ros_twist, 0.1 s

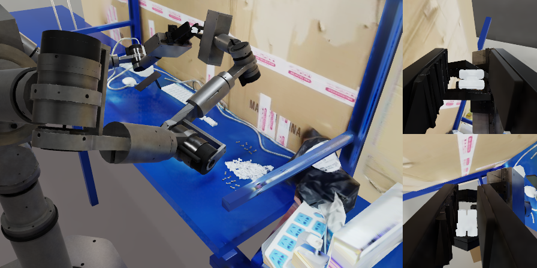R 569 66 305, 27 95 -13, -30 -5 -95, 15. L 556 97 310, 31 -72 62, -94 -15 30, 33. Camera -76 -838 647, 49 68 -55, 81 -58 0

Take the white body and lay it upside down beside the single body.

right_twist: {linear: {x: 0.000, y: 0.000, z: 0.000}, angular: {x: 0.00, y: 0.00, z: 0.00}}
right_gripper: {position: 0.010}
left_twist: {linear: {x: -0.008, y: -0.018, z: 0.001}, angular: {x: 0.00, y: 0.00, z: 0.00}}
left_gripper: {position: 0.033}
